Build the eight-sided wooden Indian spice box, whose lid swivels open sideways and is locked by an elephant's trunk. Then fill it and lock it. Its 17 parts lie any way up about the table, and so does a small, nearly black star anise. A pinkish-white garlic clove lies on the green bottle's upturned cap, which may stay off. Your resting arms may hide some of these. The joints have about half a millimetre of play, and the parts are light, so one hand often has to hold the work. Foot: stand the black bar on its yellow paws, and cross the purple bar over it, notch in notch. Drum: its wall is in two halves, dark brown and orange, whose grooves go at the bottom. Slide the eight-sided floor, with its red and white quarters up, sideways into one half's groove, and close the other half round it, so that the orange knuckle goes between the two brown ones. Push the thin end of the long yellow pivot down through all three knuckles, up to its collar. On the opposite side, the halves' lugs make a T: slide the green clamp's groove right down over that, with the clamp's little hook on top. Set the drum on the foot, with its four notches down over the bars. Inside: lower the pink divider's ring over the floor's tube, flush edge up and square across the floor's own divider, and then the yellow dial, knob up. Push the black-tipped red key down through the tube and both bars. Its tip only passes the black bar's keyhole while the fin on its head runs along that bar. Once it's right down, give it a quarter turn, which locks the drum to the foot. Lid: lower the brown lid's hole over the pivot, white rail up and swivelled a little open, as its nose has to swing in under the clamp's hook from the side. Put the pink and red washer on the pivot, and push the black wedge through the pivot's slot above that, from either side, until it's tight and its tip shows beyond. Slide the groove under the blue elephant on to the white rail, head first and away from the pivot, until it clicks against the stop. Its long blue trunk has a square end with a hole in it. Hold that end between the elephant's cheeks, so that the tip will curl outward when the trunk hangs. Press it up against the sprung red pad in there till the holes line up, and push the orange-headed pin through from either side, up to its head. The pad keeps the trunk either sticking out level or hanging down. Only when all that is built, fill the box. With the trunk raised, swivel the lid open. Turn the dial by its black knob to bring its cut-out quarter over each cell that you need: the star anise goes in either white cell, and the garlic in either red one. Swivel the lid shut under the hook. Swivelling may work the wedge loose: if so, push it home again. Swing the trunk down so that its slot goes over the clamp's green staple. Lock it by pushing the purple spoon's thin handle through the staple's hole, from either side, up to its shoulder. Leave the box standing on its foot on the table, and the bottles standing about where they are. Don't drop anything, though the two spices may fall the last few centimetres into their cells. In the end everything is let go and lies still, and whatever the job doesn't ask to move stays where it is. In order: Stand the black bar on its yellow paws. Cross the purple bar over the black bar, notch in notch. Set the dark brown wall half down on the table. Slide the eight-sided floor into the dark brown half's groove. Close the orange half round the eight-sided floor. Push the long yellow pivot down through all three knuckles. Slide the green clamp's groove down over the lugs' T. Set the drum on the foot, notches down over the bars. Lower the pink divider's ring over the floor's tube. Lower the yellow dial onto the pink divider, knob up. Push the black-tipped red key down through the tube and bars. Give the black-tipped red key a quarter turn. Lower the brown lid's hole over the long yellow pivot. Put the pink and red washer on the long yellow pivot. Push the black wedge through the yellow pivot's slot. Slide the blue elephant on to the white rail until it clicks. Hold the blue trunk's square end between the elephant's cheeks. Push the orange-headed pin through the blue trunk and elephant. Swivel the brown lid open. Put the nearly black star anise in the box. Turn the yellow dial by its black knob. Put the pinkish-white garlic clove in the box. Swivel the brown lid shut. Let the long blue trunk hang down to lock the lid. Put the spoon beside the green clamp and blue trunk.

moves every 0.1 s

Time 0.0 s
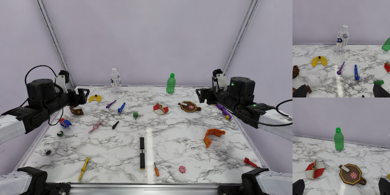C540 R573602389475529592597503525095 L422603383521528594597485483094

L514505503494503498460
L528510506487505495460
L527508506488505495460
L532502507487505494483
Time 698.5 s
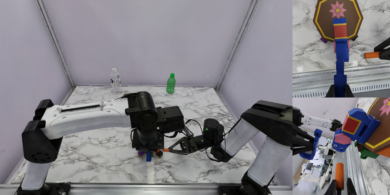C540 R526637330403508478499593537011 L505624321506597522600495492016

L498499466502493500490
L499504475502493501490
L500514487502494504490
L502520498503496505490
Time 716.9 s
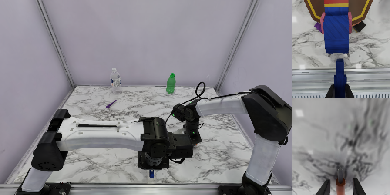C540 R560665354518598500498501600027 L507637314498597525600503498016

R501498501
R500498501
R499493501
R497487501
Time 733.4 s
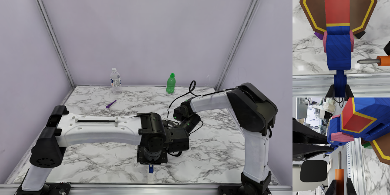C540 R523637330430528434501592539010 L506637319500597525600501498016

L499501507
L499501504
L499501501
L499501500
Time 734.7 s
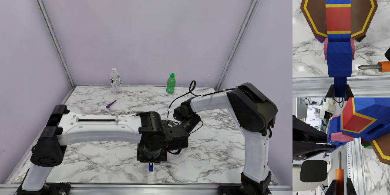C540 R523637330430528434501592539010 L506638320500597525600501497016

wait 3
R499501501501501500490
R497502501502501501490
R496502501502502501490
R496501500503502502490
R496501498502502502490
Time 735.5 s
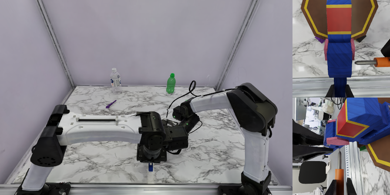C540 R522638331429529436502592539010 L506638320500597525600501497016

R497499496502502502490
R498497497502502503490
R499495497502501503490
R499495497502501503490
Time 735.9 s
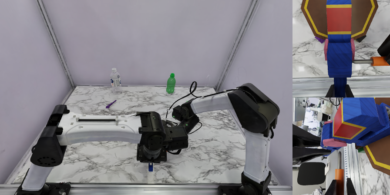C540 R521639331429530437503592540010 L506638320500597525600501497016

R500495496501501503490
R500495496501501503490
R500495497
R499496499
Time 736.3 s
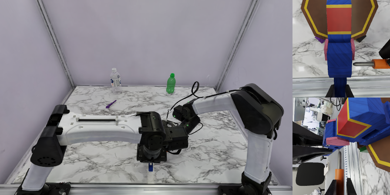C540 R521638331428530438502591542010 L506638320500597525600501497016

R499497499
R499498499
R500498499
R500498500
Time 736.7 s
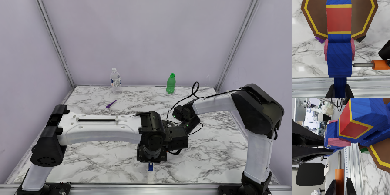C540 R521638330427529438501591541010 L506638320500597525600501497016

hold
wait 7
R498500499
R497499500
R495499500
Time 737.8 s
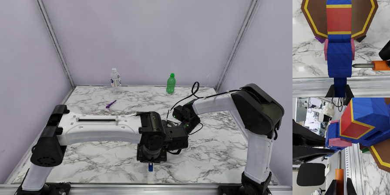C540 R521638330427528438501591541010 L506638320500597525600501497016

R494499501
R493499501
R492499502
R493499503
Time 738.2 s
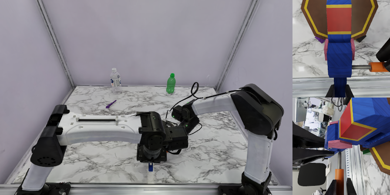C540 R520638330428529437502592540011 L506638320500597525600501497016

R494499503
R496498503
R496498503502501502490
R496498503502500502490
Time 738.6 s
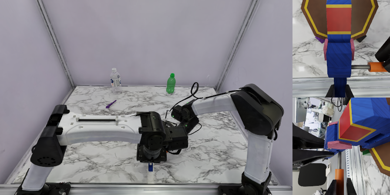C540 R520638330428529437502592540011 L506638320499597525600501497016

R496498503503500502490
R496499502
R497499502
R498499502
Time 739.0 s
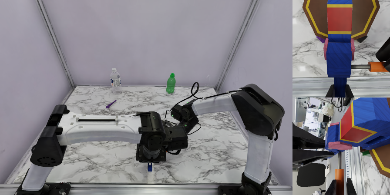C540 R519638330427529438501591541011 L505638320498597525600502497016

R499499502 L503500500
L503500500
L503500500
L502500500
R501500501 L502500500
R503501500 L502500500
R505500500500501500490 L502500500
R507500500 L502500500
R508499499501502500490 L502500500
R510500499500503500490
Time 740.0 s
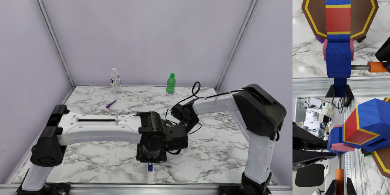C540 R519637330427529439500590543011 L506638321499597525600501497016

R510502498499503499490
R508503498498502498490
R506505498497502497490 L498500499
R505506498497501497490 L498500499
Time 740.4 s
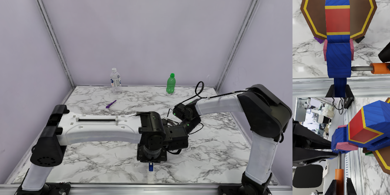C540 R520636330426529440499590544011 L506638321500597526600501497016

R505506498497501497490 L498500499
R505506498497501497490
R505506498497501497490
R505505498497501497490
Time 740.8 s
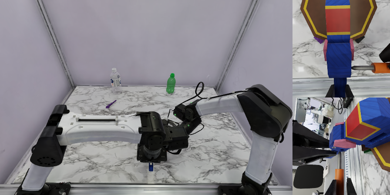C540 R521637330425529440501590543011 L506638321500597526600501497016

R503503499
R501502499
R501502498
R501502499
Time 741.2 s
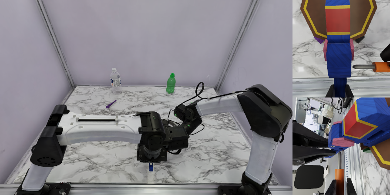C540 R521637330425529440501591542011 L506638321500597526600501497016

R501502499
hold
hold
hold
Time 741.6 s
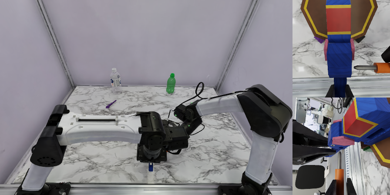C540 R522637330425529440502591541011 L506638320500597525600501497016

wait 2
R500502501
R500502501500499500490
R499502501
R498502501500498501490
R497500502502498502490
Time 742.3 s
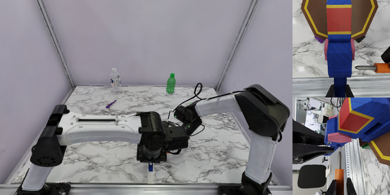C540 R522638329426529439503592539011 L506638320500597525600501497016

R496498503502498502490
R496496503503498502490
R496496503503499502490
R497497503503499502490
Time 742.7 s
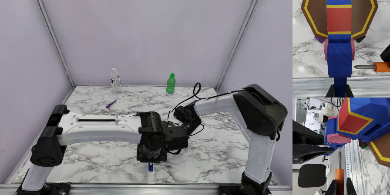C540 R522638330427529438503592539011 L506638320500597525600501497016

R497497502502499502490
R497497502502499502490
R497498502
hold
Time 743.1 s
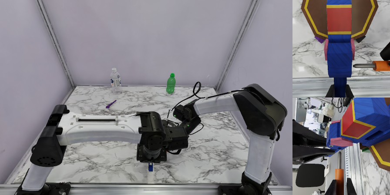C540 R521638330426529439501591541011 L506638320500597525600501497016

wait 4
R498499500
R496499500
R495499500
R494499501
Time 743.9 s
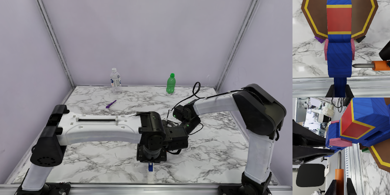C540 R521638330427529438501591541011 L506638320500597525600501497016

R492498501
R492498502
R493498502
R495498502
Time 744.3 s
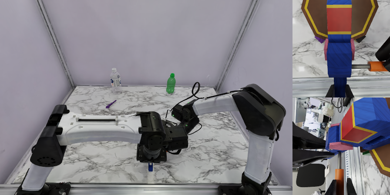C540 R520638330427529438501591541011 L506638320499597525600501497016

R496498502
R497498502
R497498502
R497498501
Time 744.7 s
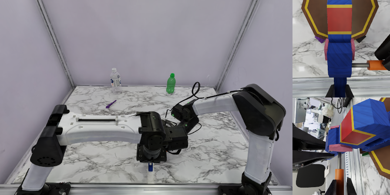C540 R519638331427529438501591541011 L506638320499597525600501497016

R498499501
hold
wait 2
L501499499
R500499500501501501490 L502498498501501499490
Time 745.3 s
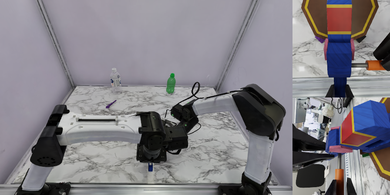C540 R519638331427529438501591541011 L506638320499597525600502497016

L501497498
L501496499
L502495500
R502500498 L502495500
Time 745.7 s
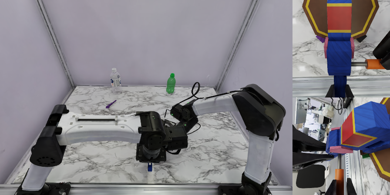C540 R518638331426528439501591541010 L505638320499597525600502497016

R502500497 L503495500
R502500497 L503495500
R502500498 L503495500
R502500499 L503495500
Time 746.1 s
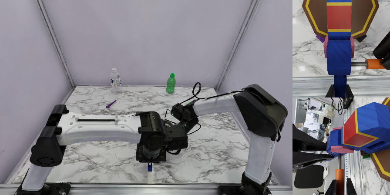C540 R518637331426529439500590543010 L505638320499597525600502497016

R502500499 L503495501
R501500498 L503495501
R501500498 L502496501
R501500498 L501497501
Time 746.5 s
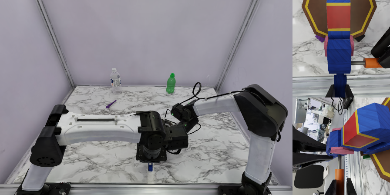C540 R518637331426529439500590543011 L506637320499597525600501497016

R501501499 L501498501
R501501499 L501498501
L501498501
L501498501
L501498501
L501498502
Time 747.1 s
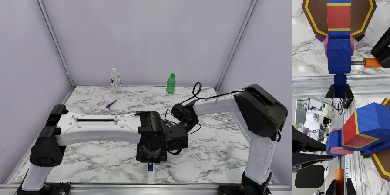C540 R518637331426529439500591542011 L506637320500597525600501497016

L501498502
L500499502
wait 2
R501501500 L501499502
R501502501 L501498502
R501502501 L500498503
R501502500 L500498504502499500490
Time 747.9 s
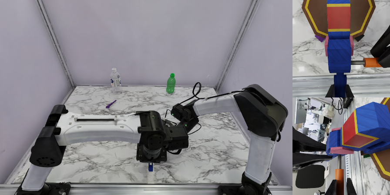C540 R518637330426529439501591541011 L506636320500597525600501497016

R501502501 L500498503
R500502501 L500497503
R500502501 L500498503
R500502501 L500498503
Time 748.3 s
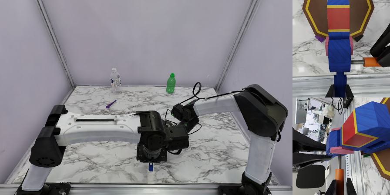C540 R519637330426528439501591541010 L506636320500597526600501497016

R500502501 L500499502
R500502501 L500499502
R500502501 L500500502
R500502501 L500500502
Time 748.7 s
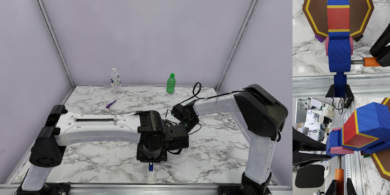C540 R519637330426528439500591542010 L506636320500597526600501496016

R500502501 L499500502
R499502501 L499500502
R499502501 L499500502
R499502501 L499500502
R499502501 L499500502
R500502501 L500500502
R500502500 L500501502
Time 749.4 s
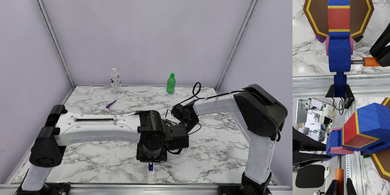C540 R519637331426528439500591542010 L506635320500596526600501497016

R500502500
R500503500
R500503500
R501504500 L500501502
R501504500 L500502503
R501505501 L500502503
R500505500 L500502503
R500505500 L500502503
R500504500 L501502503
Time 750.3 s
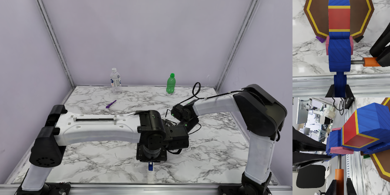C540 R518637331426527439499591541010 L506635320500596527600501497016

R501504500 L500503503
R501504500 L500502503
R501504500 L500502503
R500504500 L500502502
R501504500 L500502502
R501504499 L500502502
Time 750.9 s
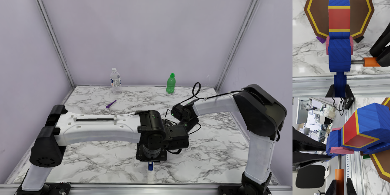C540 R518637331426527439499591541010 L506636320499596527600501497016

R501503499 L500502502
R501503499 L500502501
R502503499 L501502501
R502503499 L501502501
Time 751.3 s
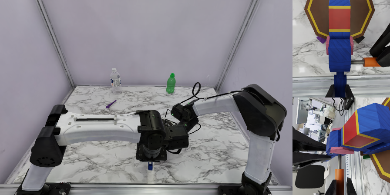C540 R518637331425527439499591542010 L506636320499596527600502497016

R502503499
R501502499
R501502499
R501501499
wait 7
L500501500
hold
hold
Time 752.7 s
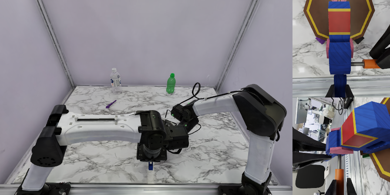C540 R518638331426528439500591541010 L506636321500596527600501497016

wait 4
L499500499
L500501499
hold
hold
L500501498
L499502498
L499502499
L499501498
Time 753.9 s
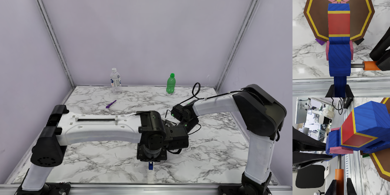C540 R519638331426528439500591541010 L506637321500596528600501497016

L499500497
L499500497
L499500497
L499500497
L499500497
L499500497
L499500497
L499500497
L499500497
L499500497
L499500497
L500499496
L500499494
L500498494
L500498494
L500498494
L501497494
L501497494
L501497494
L501497495
L500497497
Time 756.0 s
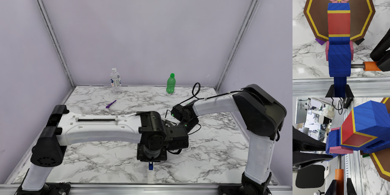C540 R519638331426528439500591541010 L506637321499596528600501498016

L500497497
L500497497
L500498497
L500499498
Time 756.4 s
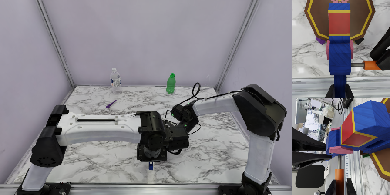C540 R519638331426528439500591541010 L506636321499596528600501498016

L501499498
L500499498
L500499498
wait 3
L500500498
L500500497
L500501498
hold
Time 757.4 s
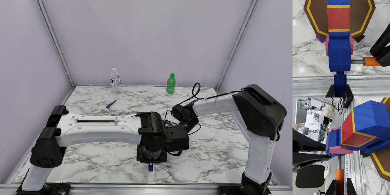C540 R518638330426528439500591541010 L506636320499596527600502497016

L500501501
L501501501
L501501502
L500501502
L501501501
L501501501
L500502501
L500501501
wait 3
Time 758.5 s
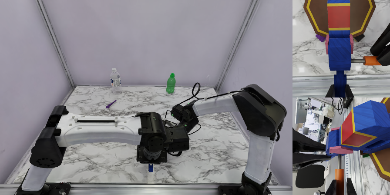C540 R518638330426528439500591541010 L506637319499596527600502498016

L500501502
L500501504
L500501504
L500501503
L500501503
L500501504
L500501504
L500502504
L500501504
L500501504
L500501504
L500501504
